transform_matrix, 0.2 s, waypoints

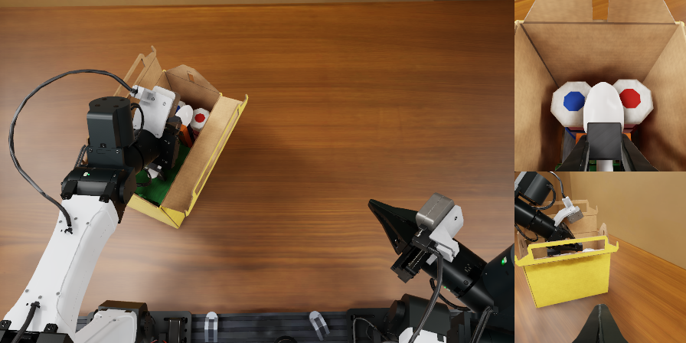R 163 -141 338, 69 70 -17, 71 -70 2, 0. L 362 177 175, 68 -33 -66, -42 -91 2, 20. Camera 28 21 917, 31 0 -95, -1 -100 0
right matrix: 0.104 0.715 0.691 0.163 0.131 -0.699 0.703 -0.141 0.986 0.017 -0.166 0.338; gripper: 0.000
left matrix: 0.602 -0.422 0.678 0.362 -0.268 -0.906 -0.327 0.177 0.752 0.015 -0.659 0.175; gripper: 0.020

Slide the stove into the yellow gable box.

right matrix: 0.102 0.716 0.690 0.163 0.130 -0.698 0.704 -0.141 0.986 0.018 -0.165 0.338
left matrix: 0.593 -0.422 0.686 0.363 -0.267 -0.907 -0.326 0.177 0.760 0.010 -0.650 0.168; gripper: 0.000
